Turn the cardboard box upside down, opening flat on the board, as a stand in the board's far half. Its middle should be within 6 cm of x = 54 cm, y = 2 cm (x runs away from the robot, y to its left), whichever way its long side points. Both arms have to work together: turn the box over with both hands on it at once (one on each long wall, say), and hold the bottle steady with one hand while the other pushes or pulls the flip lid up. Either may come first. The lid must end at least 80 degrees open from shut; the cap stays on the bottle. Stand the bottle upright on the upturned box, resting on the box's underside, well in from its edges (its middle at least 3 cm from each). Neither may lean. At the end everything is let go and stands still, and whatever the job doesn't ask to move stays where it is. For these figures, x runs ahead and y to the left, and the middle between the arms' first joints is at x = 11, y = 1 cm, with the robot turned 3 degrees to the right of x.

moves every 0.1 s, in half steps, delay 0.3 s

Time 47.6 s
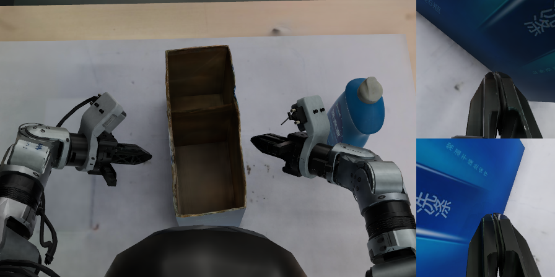C570 R517680314425550543565566538000e554639256 L475684307580560511548448429000e441632263

R493512490496496498500 L496502500
R493512488496496498500 L496502498
R493510490 L496502498
R495510490496496498500 L496502498
R495510490496496498500 L496502498
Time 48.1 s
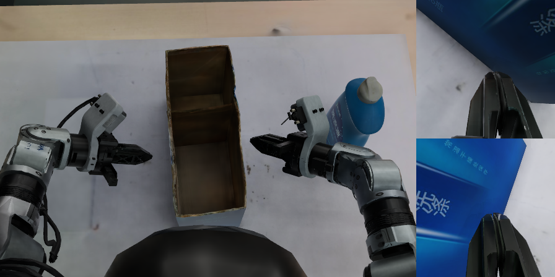C570 R517681314424550542564566538000e553638257 L475685307580559511549448430000e442633263

R495510488496496498500 L496502498
R495510488496496498500 L496502498
R495510490496496498500 L496502498
R495510490496496498500 L496502498
R495512490496496498500 L496502498
R495510490496496498500 L496502498
R495510490496496498500 L496500500
R493508490496496498500 L496500500
R493508490496496498500 L496502500
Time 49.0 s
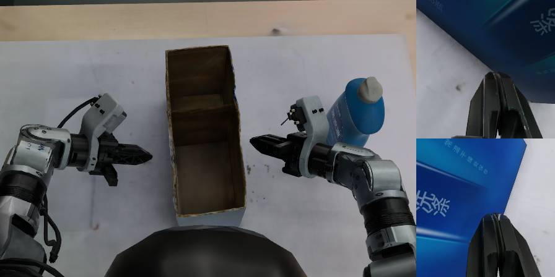C570 R517681314424550542564566538000e553638257 L475685307580559511549448430000e442633263

R493508490496496498500
R495508490
R495508490
R494508492
R496508492
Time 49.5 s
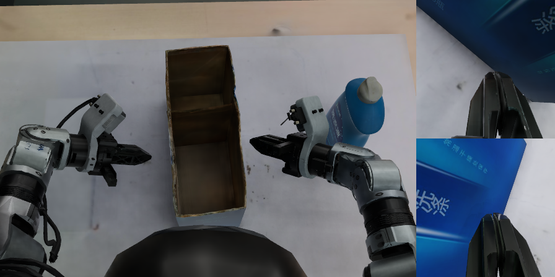C570 R517681314424550542564566538000e553638257 L475685307580560511549448430000e442633263

R496508492
R496508492
R496508492
R496508492
R496506494
R498504496
R500504498
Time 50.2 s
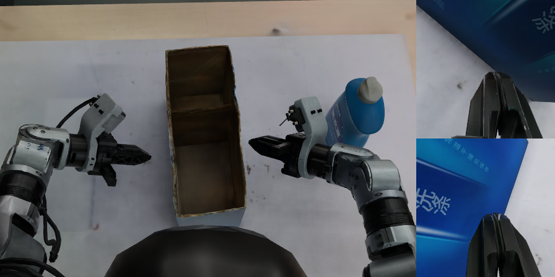C570 R517681314424550541564566538000e553638257 L475685307579560511549448430000e442633263

R500502498
hold
hold
hold
R490500499500496500500 L512500503
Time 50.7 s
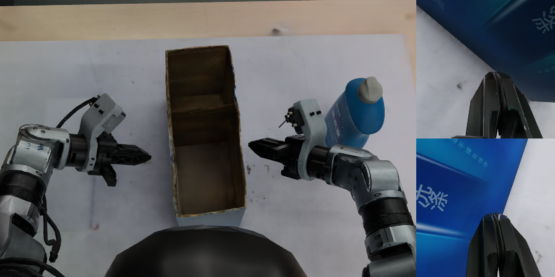C570 R517682313424551540564567538000e553638257 L475685307579560511549448430000e442633263

R482502497498496500500 L524500505498498500500
R476504495496494502500 L532500508
R480504495494496500500 L532498508498498498500
R478502497496496502500 L532492508500500494500
R474498495496496504500 L532490506500502492500
R472496495498494506500 L532488506500502492500
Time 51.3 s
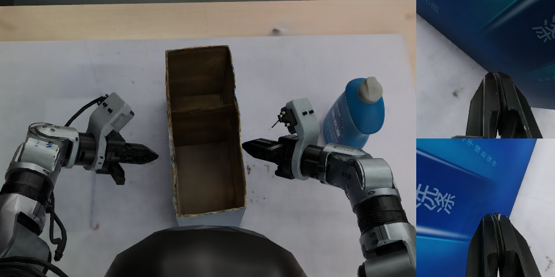C570 R514682313422551537563567539000e552638258 L478686308579561511549448430000e443633264

R472496495498494506500 L532490504500502492500
R466494492498494506500 L536488504500502492500
R458492490498492508500 L544486504503504490500
R455490488497492510500 L546484504503504488500
R457488488497490512500 L546484502505504488500
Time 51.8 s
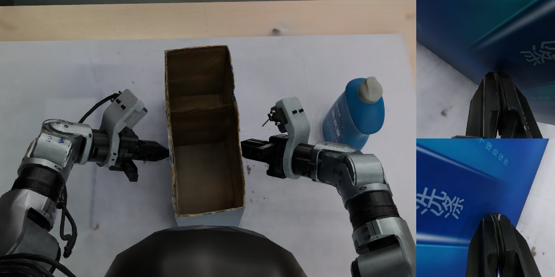C570 R510682312421551535561569539000e550638259 L483685309580559510548446430000e445633265

R457486488499490514500 L544484502505506486500
R457486488499490514500 L544482500505508486500
R457486486499490514500 L544482498503508486500
R451462485505482516500 L536460498511514485500
R447438485513474519500 L530436498519522479500
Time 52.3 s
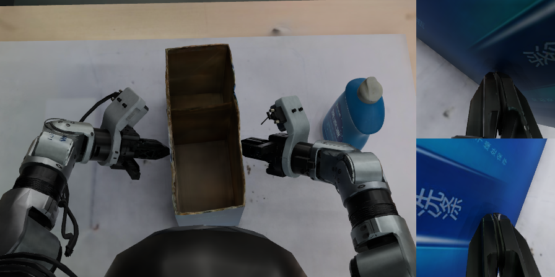C570 R510682313422552535563568538000e550638259 L483685310579560511550447431000e446633266

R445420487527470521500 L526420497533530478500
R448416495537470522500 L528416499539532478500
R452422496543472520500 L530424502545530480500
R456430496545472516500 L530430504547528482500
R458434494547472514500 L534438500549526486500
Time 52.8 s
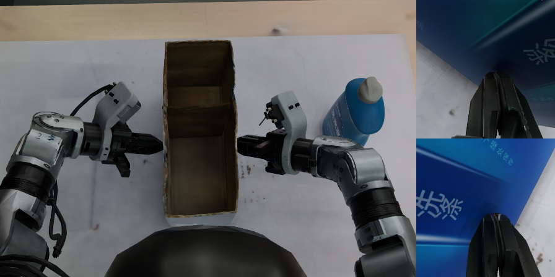C570 R508676312418548532557566549000e551637259 L481679310582557511543453423000e442632264

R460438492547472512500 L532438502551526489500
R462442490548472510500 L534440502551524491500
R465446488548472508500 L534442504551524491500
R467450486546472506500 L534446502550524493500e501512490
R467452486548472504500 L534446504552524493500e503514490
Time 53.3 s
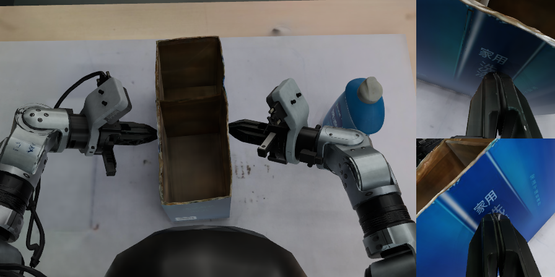C570 R507666315413535535548546574000e554638257 L479670312584552516530479407000e437630261

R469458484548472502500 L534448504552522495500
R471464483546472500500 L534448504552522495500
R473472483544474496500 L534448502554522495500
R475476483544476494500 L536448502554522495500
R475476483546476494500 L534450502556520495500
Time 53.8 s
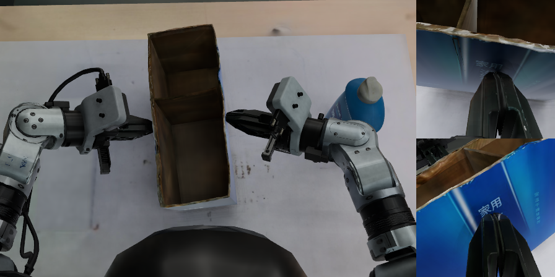C570 R507659315410526534539517591000e555638256 L479665313584550521519509402000e435631258

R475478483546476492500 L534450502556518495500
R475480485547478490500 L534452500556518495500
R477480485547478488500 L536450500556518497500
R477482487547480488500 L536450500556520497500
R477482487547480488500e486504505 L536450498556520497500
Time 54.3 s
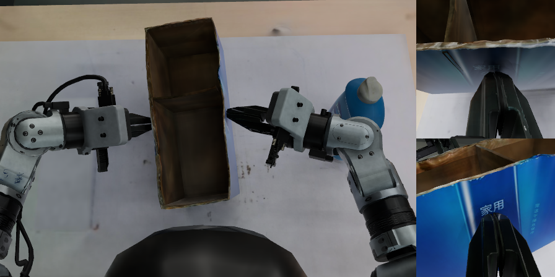C570 R507656315408523532529484594000e555637257 L479663314583548529508540409000e433632256

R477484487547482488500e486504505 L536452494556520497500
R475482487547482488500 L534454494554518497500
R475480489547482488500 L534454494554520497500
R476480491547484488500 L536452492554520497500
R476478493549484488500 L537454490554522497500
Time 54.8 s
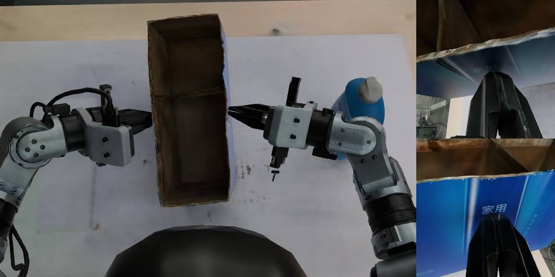C570 R507654315409524533518452586000e555637257 L479660316581545538498567426000e433632254

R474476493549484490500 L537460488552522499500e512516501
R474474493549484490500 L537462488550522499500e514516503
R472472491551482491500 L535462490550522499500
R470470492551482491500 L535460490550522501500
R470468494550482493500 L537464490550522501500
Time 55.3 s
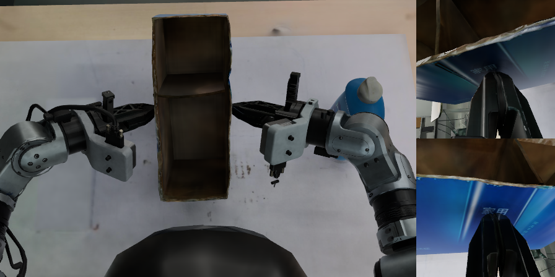C570 R508653316411526536505426567000e556635258 L480656318580538546487587452000e433633254

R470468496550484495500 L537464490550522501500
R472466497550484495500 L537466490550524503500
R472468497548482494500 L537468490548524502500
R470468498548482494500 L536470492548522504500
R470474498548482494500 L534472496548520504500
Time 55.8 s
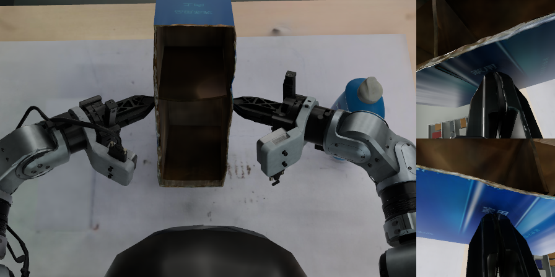C570 R508652318412527540490409540000e557633260 L479653321580529553476596483000e434633254

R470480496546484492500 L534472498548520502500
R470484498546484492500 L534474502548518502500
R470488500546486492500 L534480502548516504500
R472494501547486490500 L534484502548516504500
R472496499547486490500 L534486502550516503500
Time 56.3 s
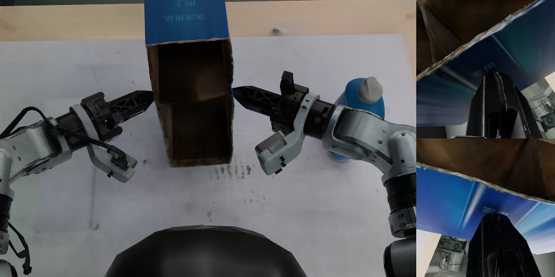C570 R508650321414522545478403507000e558631261 L480652323580523555463592515000e434633255

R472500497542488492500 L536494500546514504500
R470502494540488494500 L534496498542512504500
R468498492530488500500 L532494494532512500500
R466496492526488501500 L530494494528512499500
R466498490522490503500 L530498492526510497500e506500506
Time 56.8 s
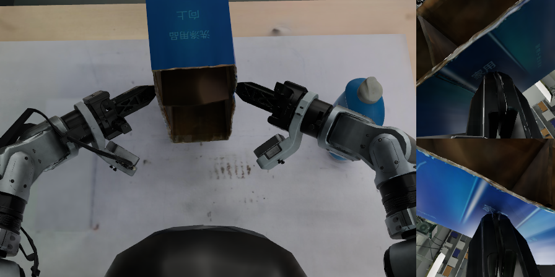C570 R509653325416519550465410475000e558632261 L480653327580515558454577544000e436635256

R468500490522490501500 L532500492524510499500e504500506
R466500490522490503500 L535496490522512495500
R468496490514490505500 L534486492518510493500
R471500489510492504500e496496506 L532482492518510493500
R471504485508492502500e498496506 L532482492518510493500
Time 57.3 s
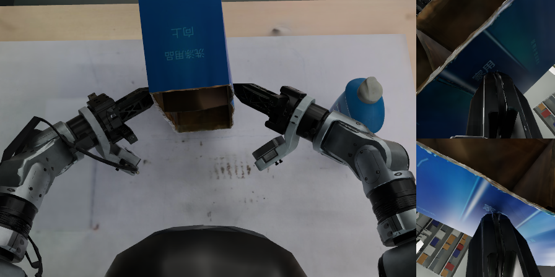C570 R509655326417515553459419459000e557633260 L480657328579511560448564557000e437636256

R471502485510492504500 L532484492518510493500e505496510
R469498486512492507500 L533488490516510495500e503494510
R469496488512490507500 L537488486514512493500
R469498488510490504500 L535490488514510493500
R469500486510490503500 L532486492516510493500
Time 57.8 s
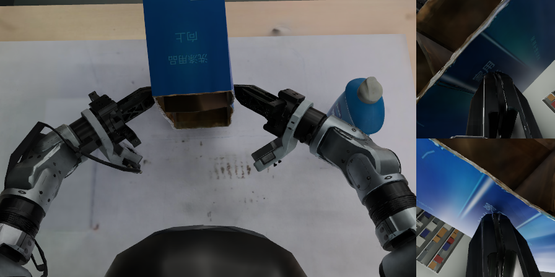C570 R509658327418513556455425452000e557633261 L480658329578508562445556562000e438636256

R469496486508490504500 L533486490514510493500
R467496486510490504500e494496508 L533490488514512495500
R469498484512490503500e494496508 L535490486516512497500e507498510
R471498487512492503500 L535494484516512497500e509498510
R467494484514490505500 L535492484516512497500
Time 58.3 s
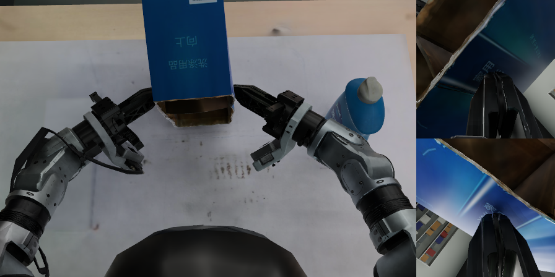C570 R509659327419511558453430447000e555634260 L480659329577505564443550565000e439636257

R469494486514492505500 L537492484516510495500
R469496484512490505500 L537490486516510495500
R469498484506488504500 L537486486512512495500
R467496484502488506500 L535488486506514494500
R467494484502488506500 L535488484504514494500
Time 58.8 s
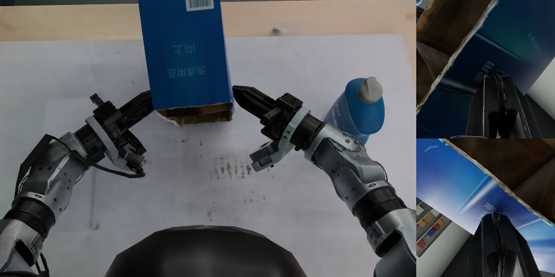C570 R509661327420508560450436441000e555634261 L481661329576502565440542568000e440637258

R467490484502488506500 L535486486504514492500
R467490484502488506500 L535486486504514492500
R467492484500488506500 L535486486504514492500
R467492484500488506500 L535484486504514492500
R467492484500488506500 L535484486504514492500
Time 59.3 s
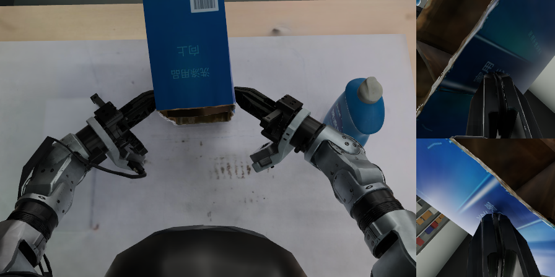C570 R510661327420508560449438440000e554634261 L481661329575502566439540569000e440637258

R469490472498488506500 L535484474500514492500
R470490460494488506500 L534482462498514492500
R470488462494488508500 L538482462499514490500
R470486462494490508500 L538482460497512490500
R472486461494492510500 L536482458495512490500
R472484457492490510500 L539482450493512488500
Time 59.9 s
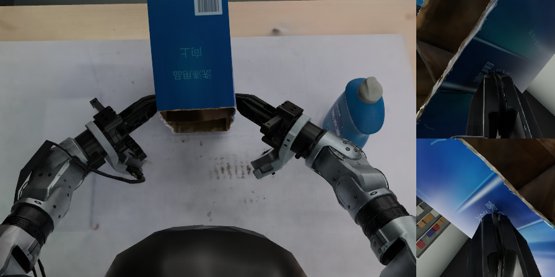C570 R510662324420510559449437442000e557635258 L481661326576503565440540569000e438637256

R472482459494490510500e523490489 L536484452493512488500
R474478467496490510500e516490495 L536484458495512488500e484488493
R472484461493492512500 L536484458497512490500e486486495
R472484459493492512500 L532486456495510490500
R474486457492492510500 L535490450493512488500
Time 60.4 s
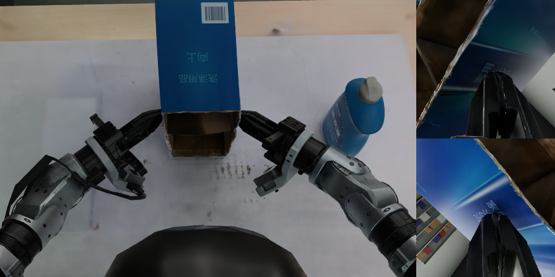C570 R510663318420515558448434445000e562634254 L481661321575506565439545566000e433635251

R474484459493492512500 L535490450491512488500
R474484459493492512500 L533490450493512488500
R476482469495492512500 L532488460495512488500
R476480469496492510500 L534488458495512488500
R476482465495492512500 L532490454493512490500
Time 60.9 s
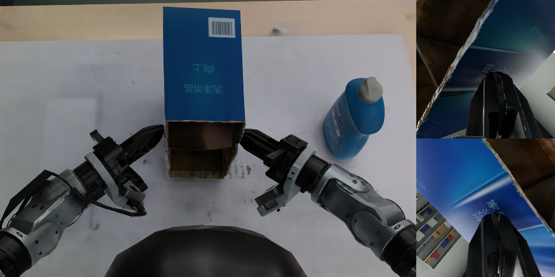C570 R511664311421519558448430451000e567633250 L482662314575510565439549562000e429632248

R478484459493492512500 L531492447491512490500
R476486457493492512500 L533492448491512490500
R476486461494490510500 L532492454493510488500
R476492463494490510500 L530496455493510488500
R476498461492490510500 L530502453493510490500
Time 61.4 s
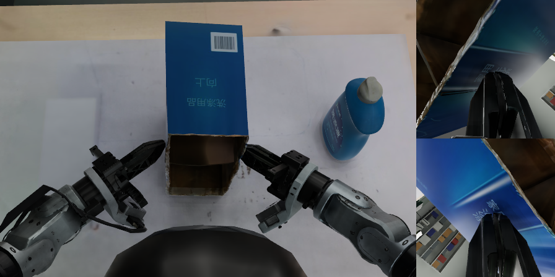C570 R511665306421521557448428455000e569632247 L482662309575512565440553560000e427630245

R476504457492492510500 L530504451491512490500
R478500465494492510500 L532500460495512490500
R475500475497492510500 L530500469499512490500
R475504481497490510500 L529506475501512490500
R477504483497490510500 L529504477500512492500
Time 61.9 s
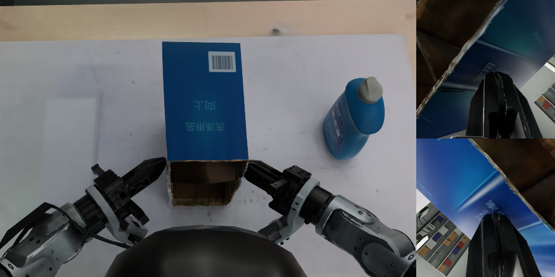C570 R511666300421524557448425459000e571632243 L482664302575515565440558556000e426630242

R479504481498490506500 L529502475498514492500
R489508485496494502500 L521504477496510496500
R499510490496498498500 L511508481494508498500
R499512490 L513508481494508498500
R508512490494498500500 L503510478492508498500
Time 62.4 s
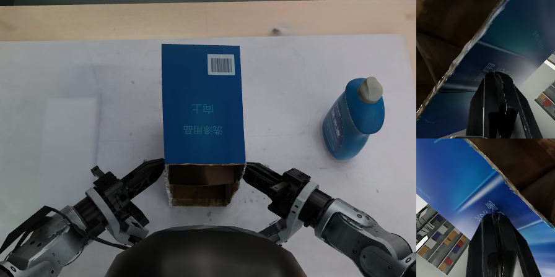C570 R511667299421522557450424459000e571632243 L482665303574513566440557556000e426631242

R518508491492498500500 L491508478490508496500
R528508491492498502500 L479506479490506496500
R536502500492502502500 L467504488492500498500
R532500506496504502500 L470502494
R531504512488506503500 L472502503488496495500
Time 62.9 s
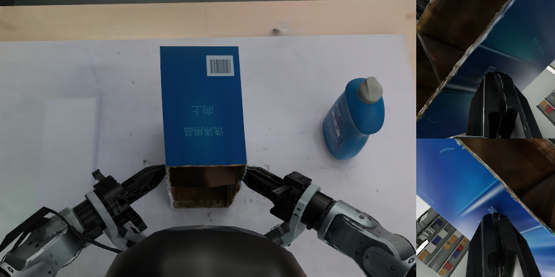C570 R512668298419524554450424459000e571632242 L482666300577515562443559557000e426630242

R533504516480508507500 L470502508478496493500
R537504520474510509500 L463504512472494491500
R529502525465512512500 L471504517467494488500
R521502529461514516500 L479506521461492486500
R516504531455516516500 L485506525457490486500
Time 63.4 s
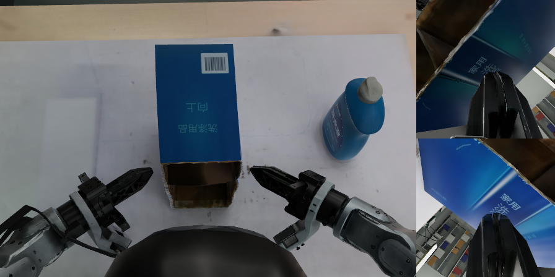C570 R517668298419526553451420465000e573629243 L477666300578518561444565552000e424627241

R514504533455518516500 L485506523455490484500
R508500530455516518500 L487506523455490486500
R507500528455516520500 L487504523455490486500
R509498520469512512500 L491504514469492488500
R507496520471512513500 L495502512471492489500
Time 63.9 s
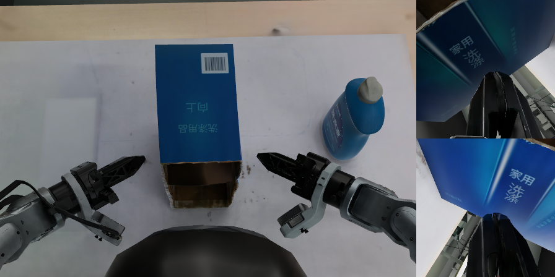C570 R519669304420534550459409496000e572627248 L474668305577528557450582527000e424624246

R505494522469512512500 L495502514469490488500
R507494522473512513500 L495498514473492489500
R507496520473512515500 L496500510473492489500
R505496518473512515500 L496500510470492490500
R505494520473512513500 L497498512471492489500
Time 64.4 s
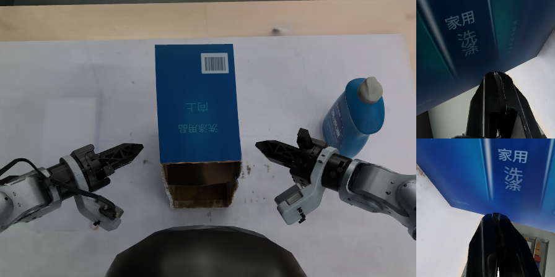C570 R519668308420539546467408521000e570627253 L473668309577536553456590503000e425623250

R505494518473512513500 L495498512473492489500
R505494518473510513500 L496500510473492489500
R505492518473510515500 L496498510475492489500
R507492516479510511500 L496498508480492491500
R505494514483510511500 L496498508482494491500
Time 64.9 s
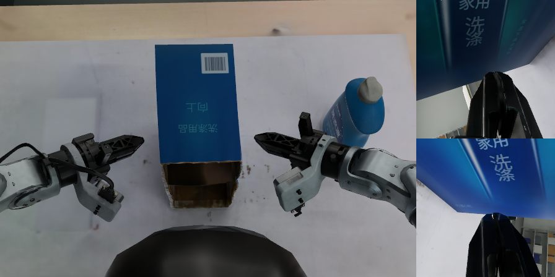C570 R518668310420542543476412540000e567627256 L473669311578541548462591484000e427623254

R503492514483508511500 L500496508482494491500
R501492516483508511500 L499494510482494491500
R503490516483510511500 L500494508482492491500
R503492514483510511500 L500494508484494491500
R501492514485508511500 L500494508486494491500
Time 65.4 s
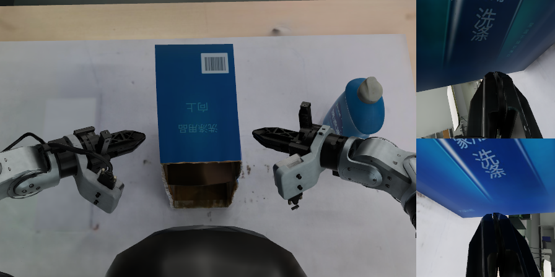C570 R517668312418542539483418554000e564627259 L474669313579544543467589469000e430623257

R499490514487508511500 L502496508486494491500
R499492512488508509500 L502496506486494491500
R499492512490508509500 L504494506488494491500
R499492514490508509500 L504494508488494491500
R501492514492508508500 L504494508490496494500
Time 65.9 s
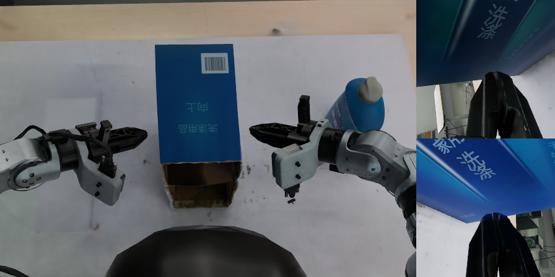C570 R516668313417542537490424564000e561628261 L475669313580546540471586458000e432624260

R503490512494506506500 L500494506494496496500
R505490512498506504500 L496496504
R505492512500504504500 L496496504
R505492510502504504500 L496496504
R506492508 L496496504
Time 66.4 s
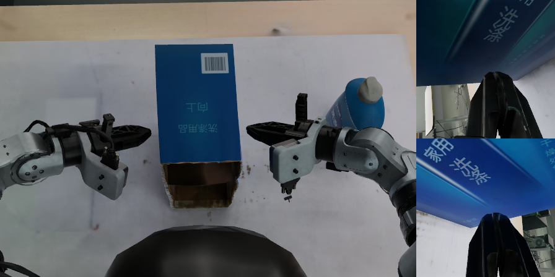C570 R515668313416542535493429570000e560629262 L476669314580546537474584451000e433625261

R506492508 L496496504
R508492508 L496496504
R508494508 L496496504
R508494508 L496496504
R508494508 L496496504
